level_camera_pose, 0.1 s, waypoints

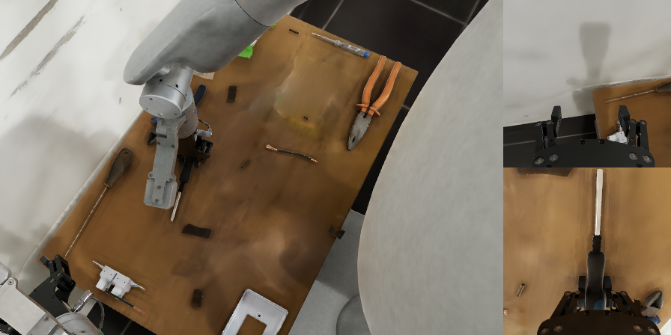R -113 836 396, 0 100 1, -98 0 20, 21. L -290 663 129, -64 59 50, 61 -1 79, 69. Camera 862, 0 91 41, 100 0 0
R472709349500600501402500520021 L428666282436559550561499579069

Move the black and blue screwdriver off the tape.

R472711349500600500402500521010
